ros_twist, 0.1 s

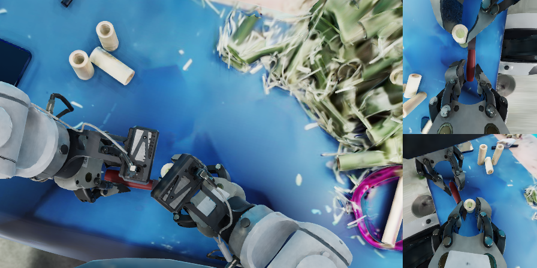R 317 79 63, 39 79 -47, 90 -44 1, 26. L 299 146 46, 2 -54 -84, -100 -5 1, 20. Camera 190 8 995, 20 4 -98, 21 -98 0

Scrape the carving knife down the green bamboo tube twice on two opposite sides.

right_twist: {linear: {x: 0.000, y: 0.000, z: 0.000}, angular: {x: 0.00, y: 0.00, z: 0.00}}
right_gripper: {position: 0.000}
left_twist: {linear: {x: 0.003, y: -0.001, z: -0.051}, angular: {x: 0.00, y: 0.00, z: 0.00}}
left_gripper: {position: 0.000}
